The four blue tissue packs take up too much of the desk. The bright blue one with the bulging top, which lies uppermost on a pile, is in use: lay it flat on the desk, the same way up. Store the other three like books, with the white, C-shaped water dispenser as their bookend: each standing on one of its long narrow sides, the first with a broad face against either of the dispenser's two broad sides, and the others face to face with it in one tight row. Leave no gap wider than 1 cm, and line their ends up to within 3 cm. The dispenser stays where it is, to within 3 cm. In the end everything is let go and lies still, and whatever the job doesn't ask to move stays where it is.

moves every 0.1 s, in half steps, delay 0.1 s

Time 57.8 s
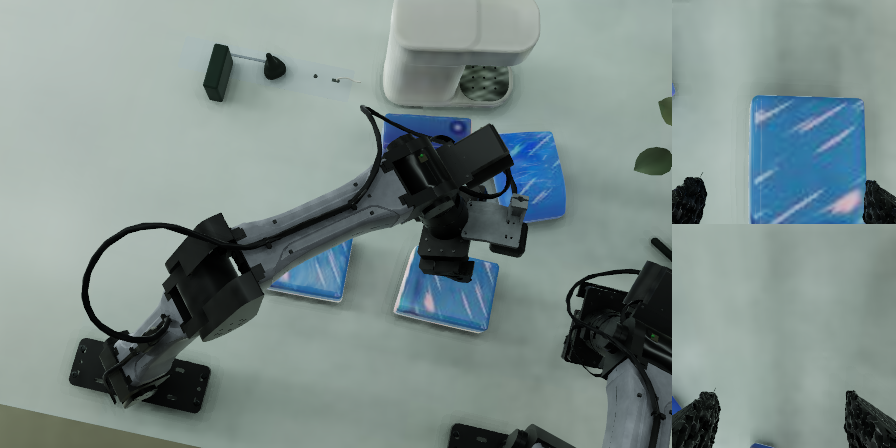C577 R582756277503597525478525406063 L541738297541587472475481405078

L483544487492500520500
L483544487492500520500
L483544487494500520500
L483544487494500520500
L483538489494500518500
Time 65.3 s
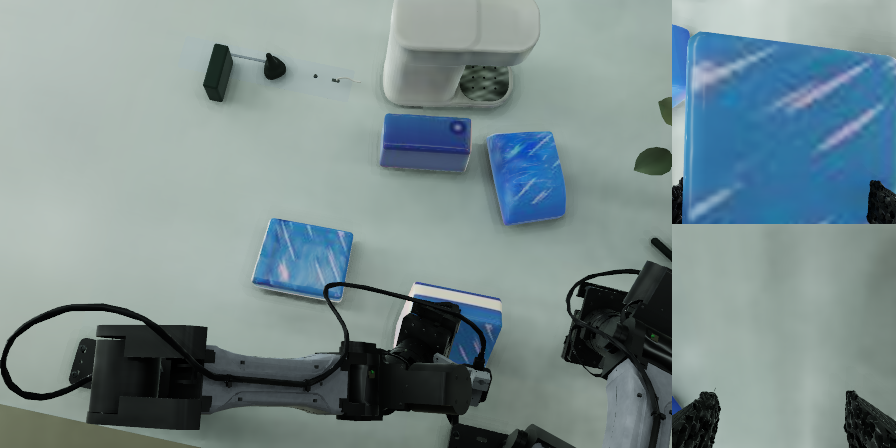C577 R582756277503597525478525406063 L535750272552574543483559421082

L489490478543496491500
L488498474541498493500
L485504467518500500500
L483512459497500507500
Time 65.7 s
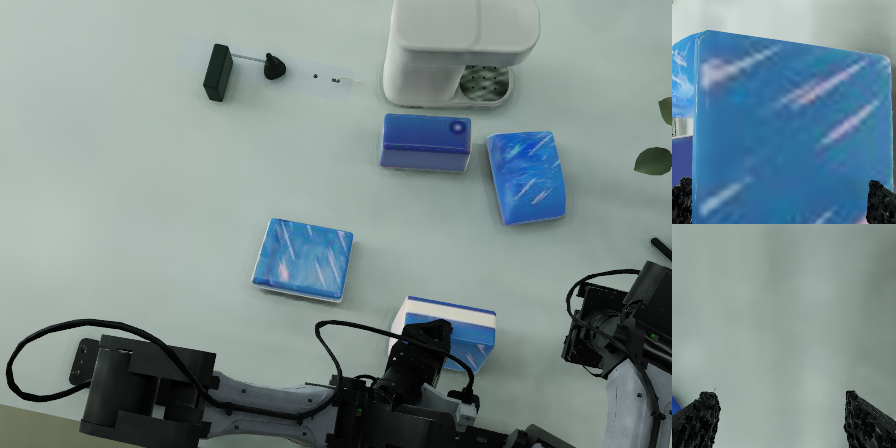C577 R582756277503597525478525406063 L531750266554560558485575436081

L484510452476500511500
L480510445461498517500
L483502438451500519500
L479498433445502520500
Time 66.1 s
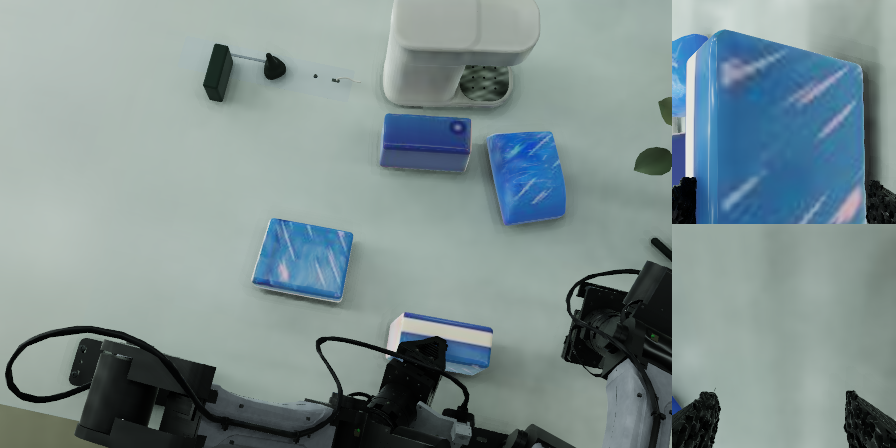C577 R582756277503597525478525406063 L530750261553564556484572432081

L479480443445504520500
L481464451447506520500
L493446467452506514500
L504430483454502506500
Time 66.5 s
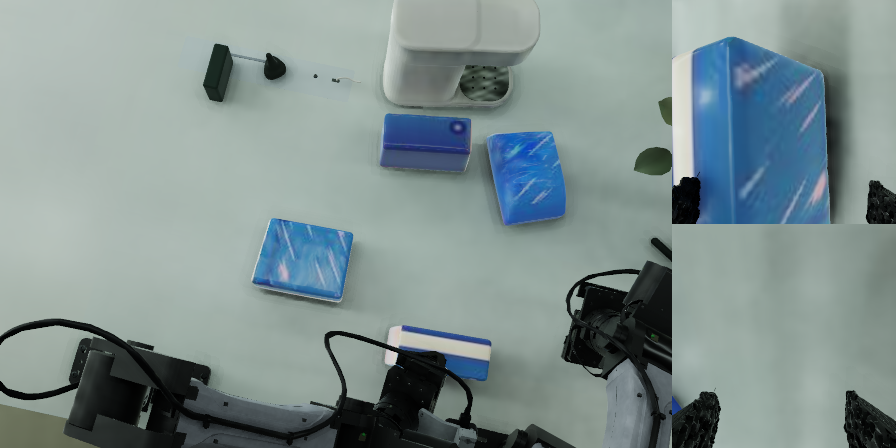C577 R582756277503597525478525406063 L528748254549577541479556420081

L507442494466500501500
L505456495476498501500
L500472490482500502500
L502474489486500501500
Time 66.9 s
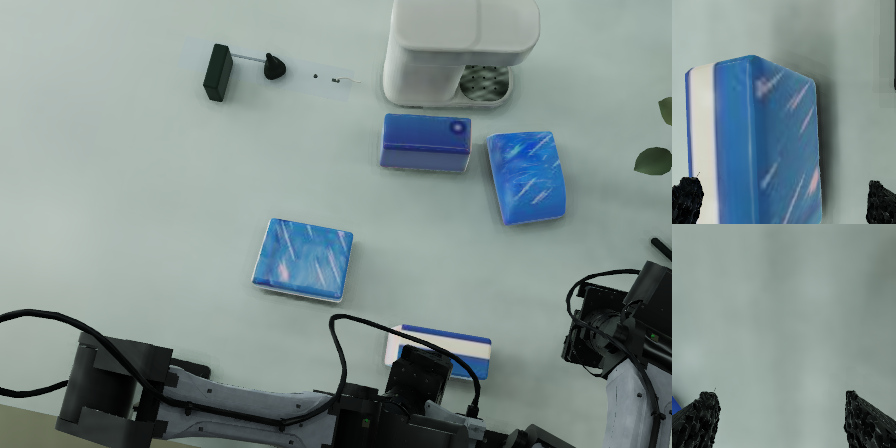C577 R582756277503597525478525406063 L529743254547582532478546414081

L504472491487500499500
L507472492487500497500
L507474494489500496500
L504480499493500497500
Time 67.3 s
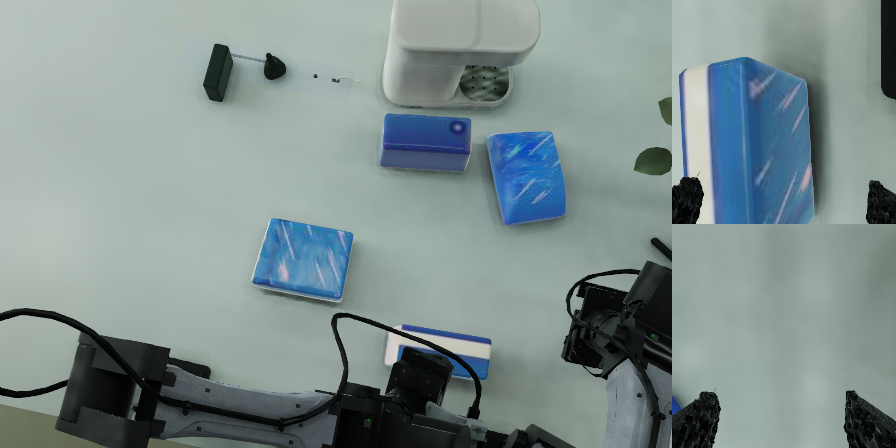C577 R582756277503597525478525406063 L529742253547584528477542412081

L502488500
L500494500
hold
hold
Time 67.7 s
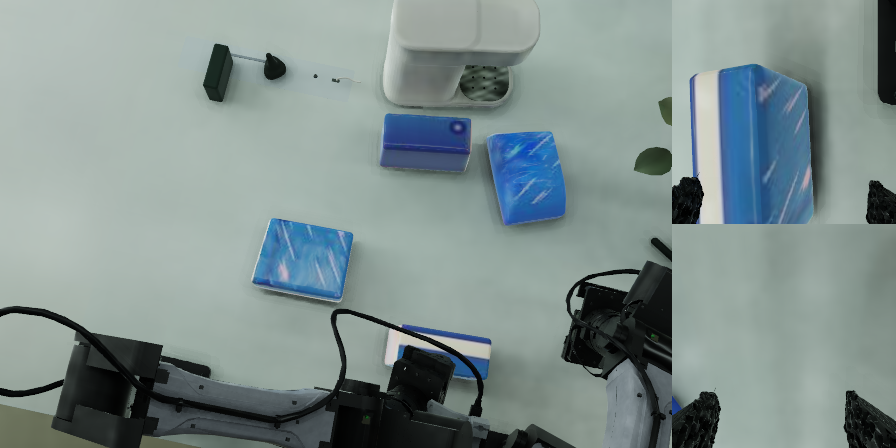C577 R582756277503597525478525406063 L529740253547584527478541411081

hold
hold
hold
L510500527486496503512
L519502551473494508512
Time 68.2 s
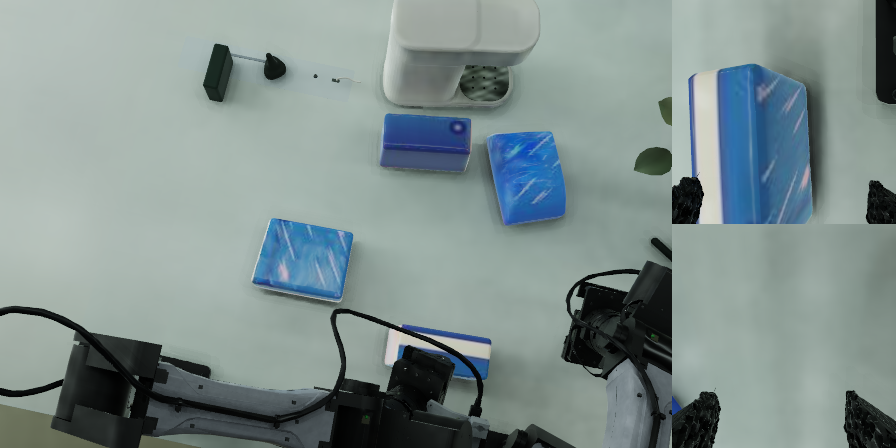C577 R582756277503597525478525406063 L529740253547584526478540411083

L525504558463496508507
L521518542459502509500
L510554506458510513500
L503576485457514518500
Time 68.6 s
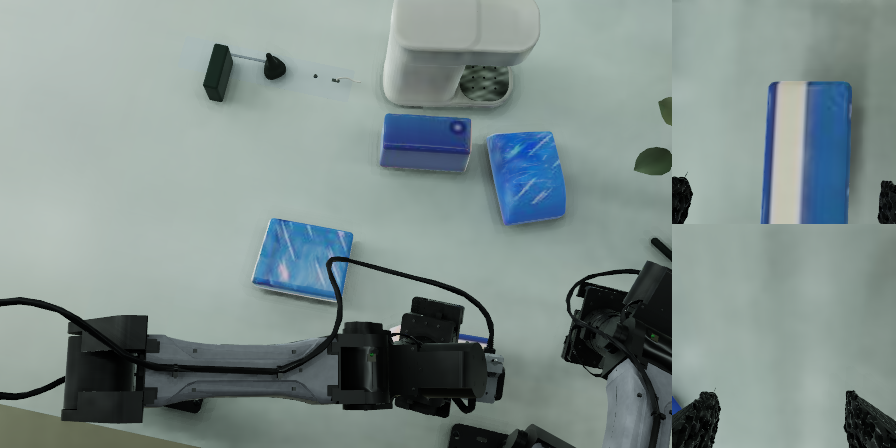C577 R582756277503597525478525406063 L533734265548586518487527405092

L501570477467514515500
L501564477474512514500
L502558479482510510500
L502560483484508510500
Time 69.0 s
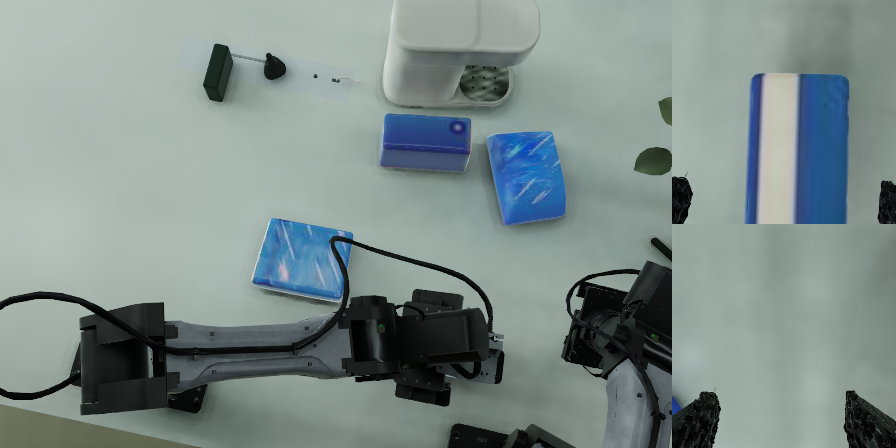C577 R582756277503597525478525406063 L533740265545589501485509402092

L502560489488506509500
L500560492490506510500
L500560492494506510500
L499564494496504509500
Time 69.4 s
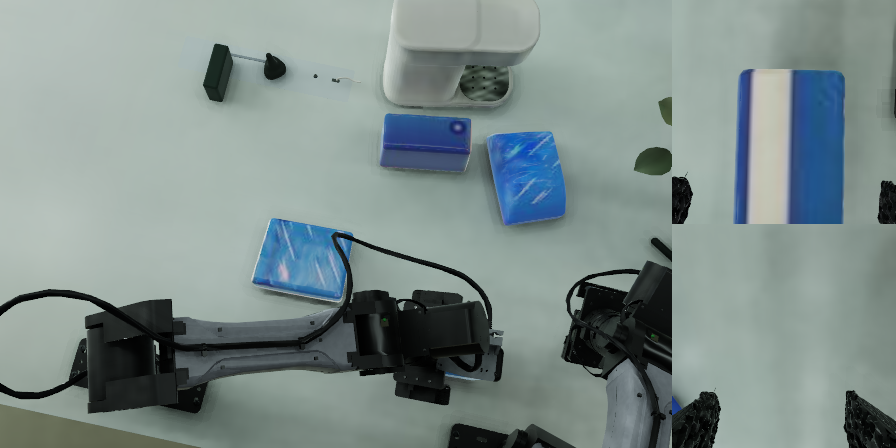C577 R582756277503597525478525406063 L533742265543590497484504401092

L497564495496504509500
L497560497496504509500
L499556494495504507500
L501552494497506507500
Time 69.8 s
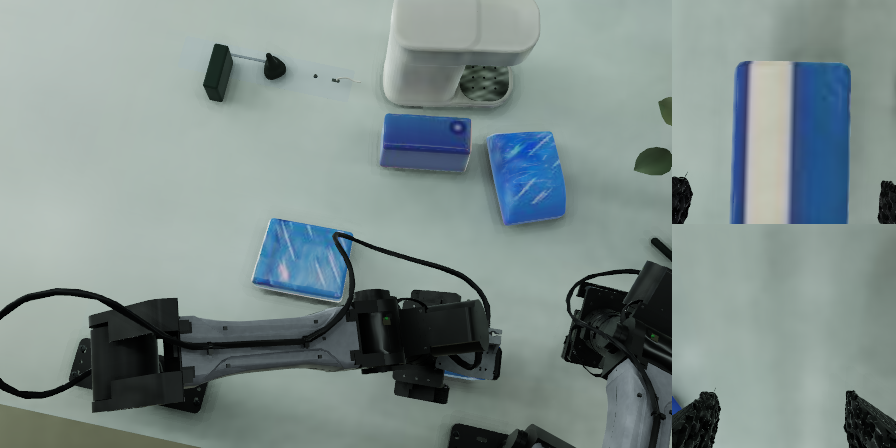C577 R582756277503597525478525406063 L533744265542591496484503401092

L500550492497506507500
L500550492497506507500
L500550492497506507500
L498542492497504507500
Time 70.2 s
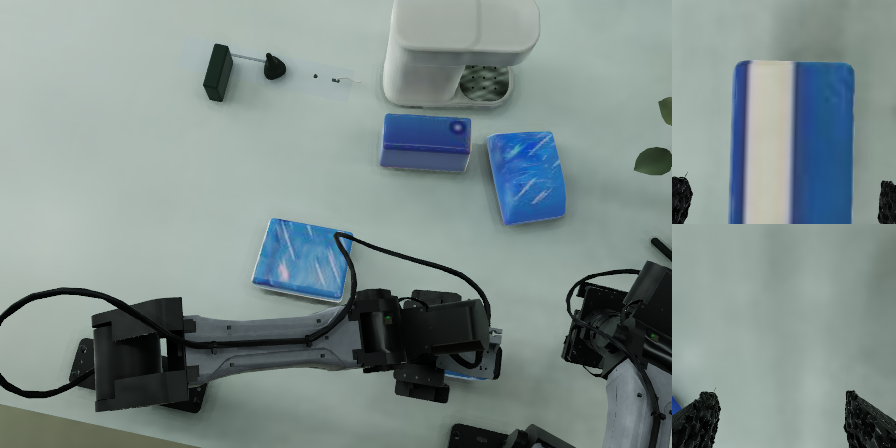C577 R582756277503597525478525406063 L533745265542591496484503401092

L499524494
L503504497
L503498497
hold
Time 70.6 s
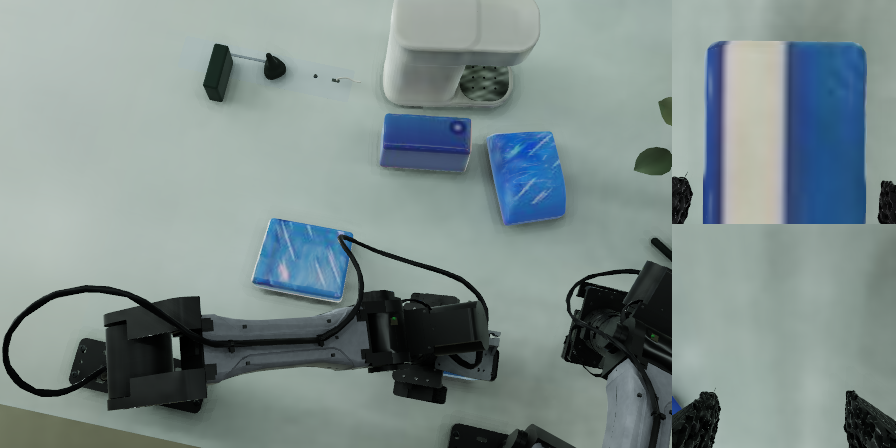C577 R582756277503597525478525406063 L532751264539592494483501402092

hold
hold
hold
L498500498500500500460
L498500498500500500460
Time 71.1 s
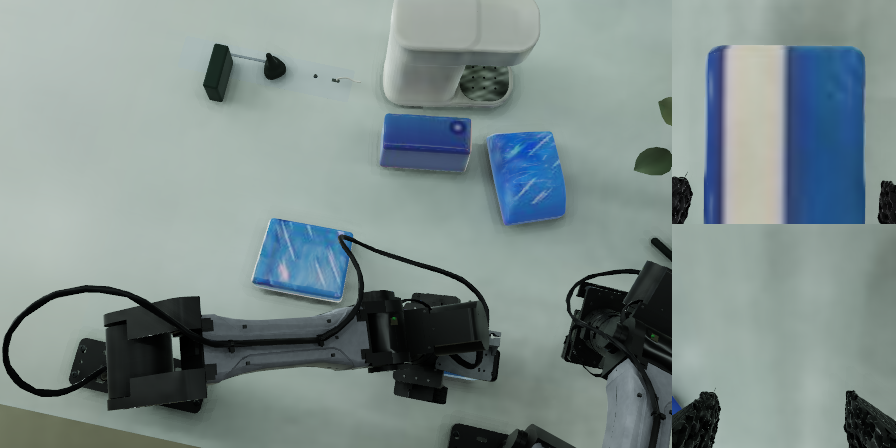C577 R582756277503597525478525406063 L533751264539592494482501402083

L498500500500500500460
L500498500500500500460
L498500500500500500460
L500500500500500500460
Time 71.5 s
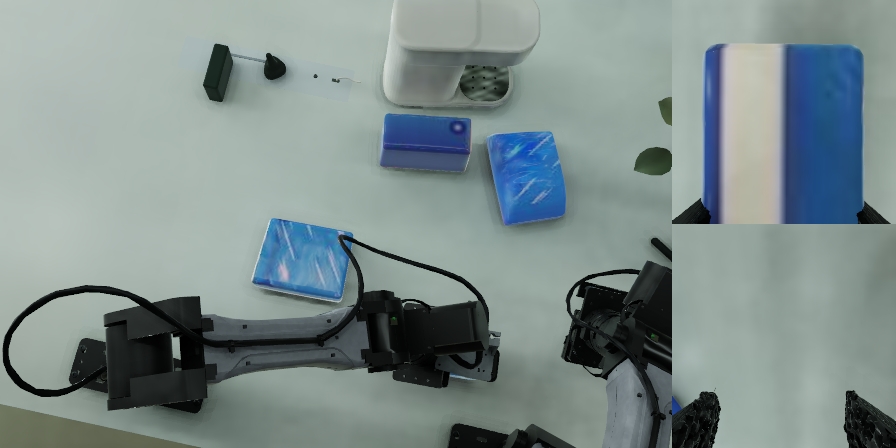C577 R582756277503597525478525406063 L533751264539592494482501402049

L500500500500500500460
L492486502500502502490
L487474505499502506490
L488460529501500504490
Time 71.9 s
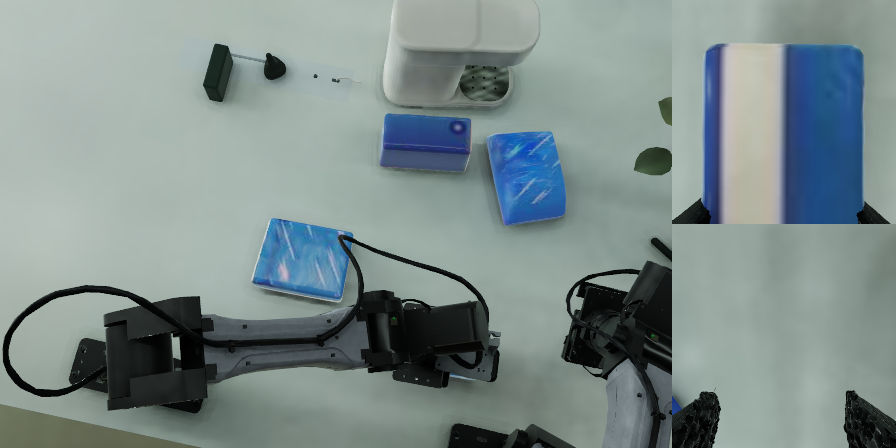C577 R582756277503597525478525406063 L533751264539592494482501402049

L491446555
L497444580502496500490
L503444591
L504452585501498496490
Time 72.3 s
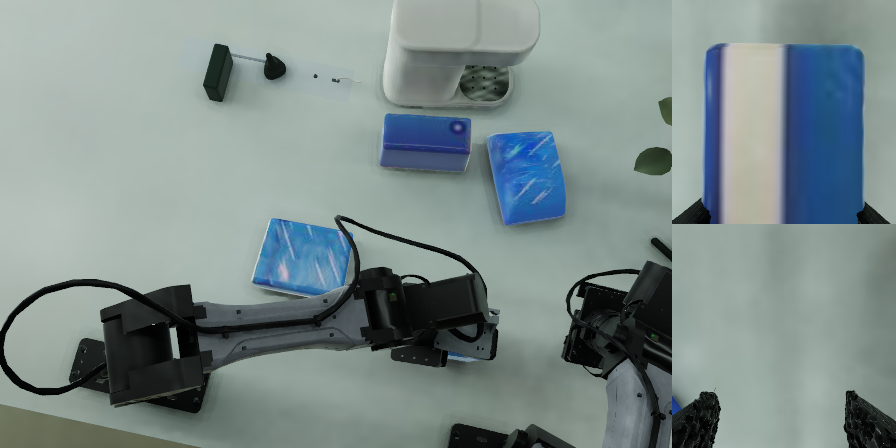C577 R582756277503597525478525406063 L531748271537593495483501401049

L501466582
L499478582496500501490
L500484586
L500482557
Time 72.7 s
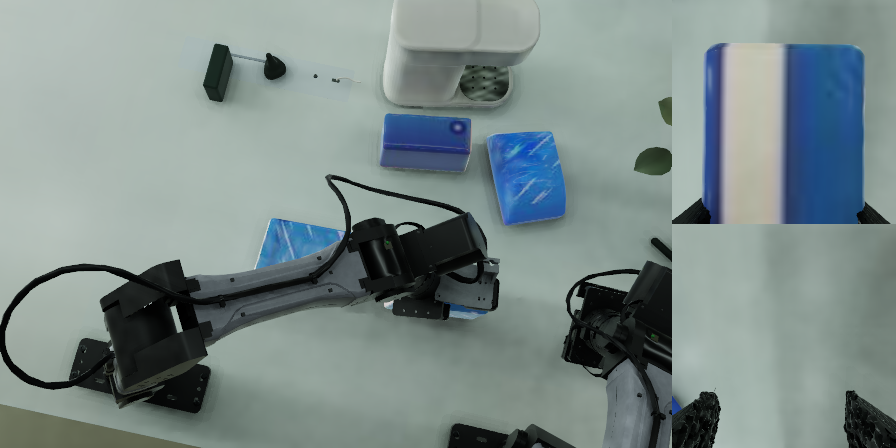C577 R582756277503597525478525406063 L532743286540592497487502401049

L500482555
L500484557498504500490
L502486575498502498490
L498488566
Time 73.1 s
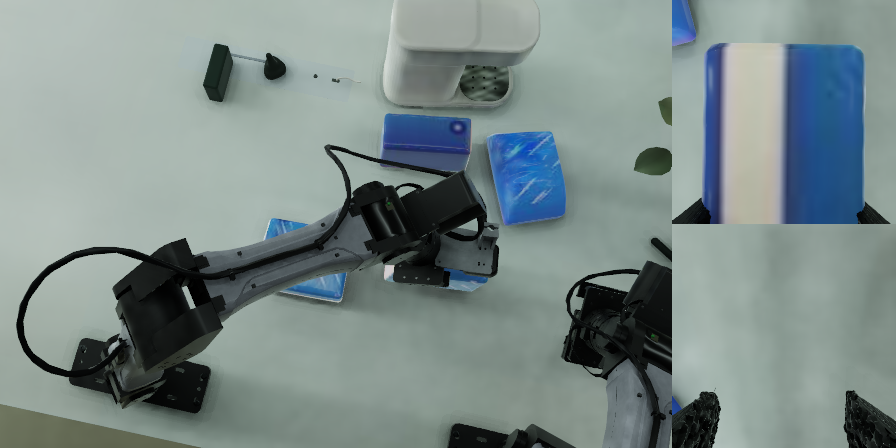C577 R582756277503597525478525406063 L532743298539592496487502401049

L496490564498498500490
L497492562498498500490
L499492570
L496492558
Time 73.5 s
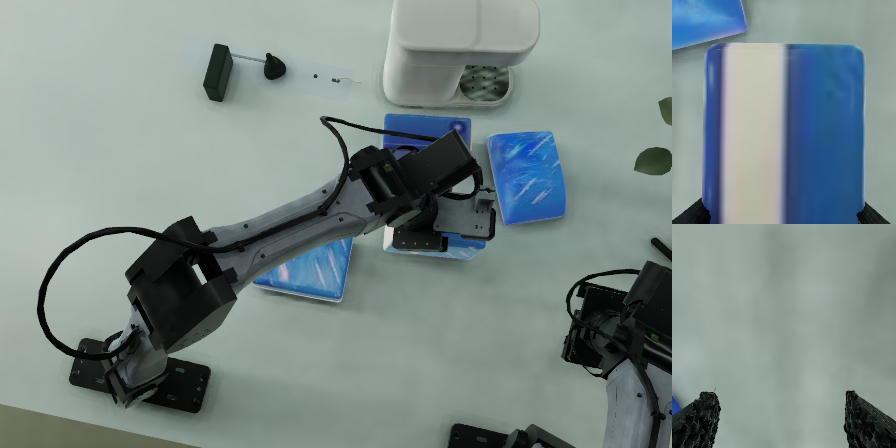C577 R582756277503597525478525406063 L532744309540592498490502401049

L492496549500498498490
L495498534
L499500531498498498490
L501502534
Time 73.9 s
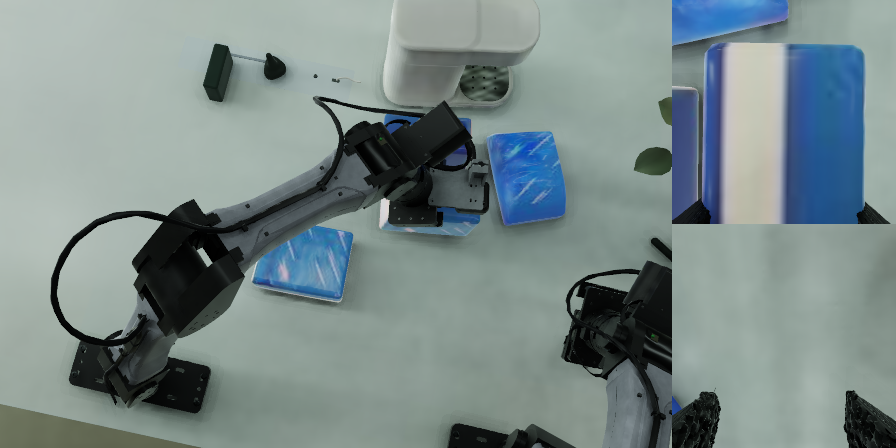C577 R582756277503597525478525406063 L530746317539592499492502400049

L504496530
L505492522
L505492513
L506496511
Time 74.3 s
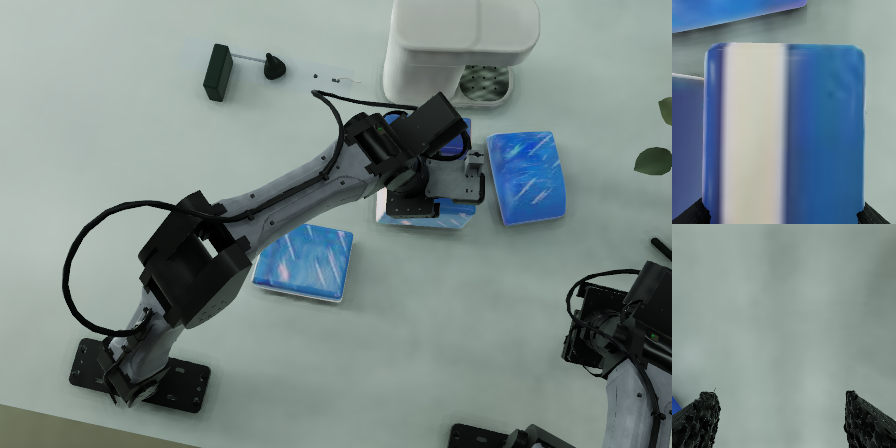C577 R582756277503597525478525406063 L529749320538592499493502400049

L504502511
L504508511
L504510511
L504510509
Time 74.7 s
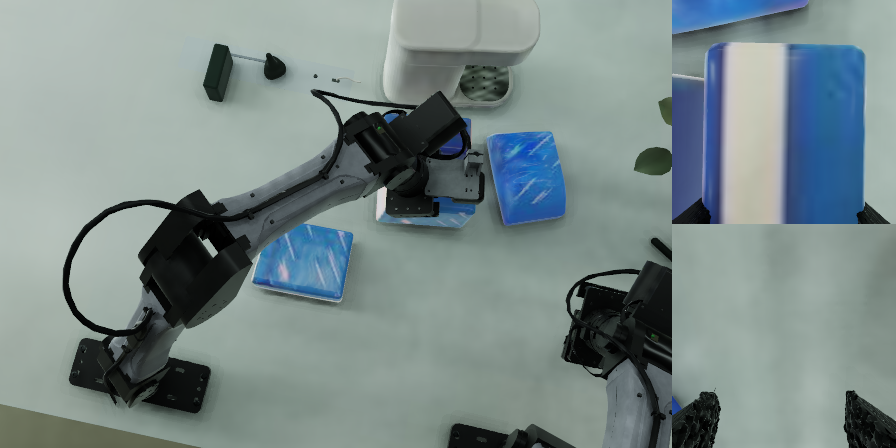C577 R582756277503597525478525406063 L530749321539592499493502400049

L504506509
L504502509
L504500507
L504502507
L506502507
L503502505
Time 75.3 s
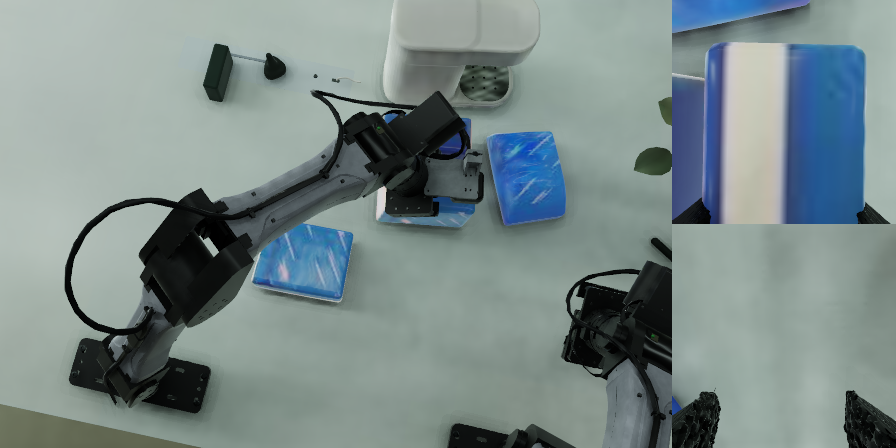C577 R582756277503597525478525406063 L530750321539592499493502400049

L503500503
L503496503
L502496502
L502496502
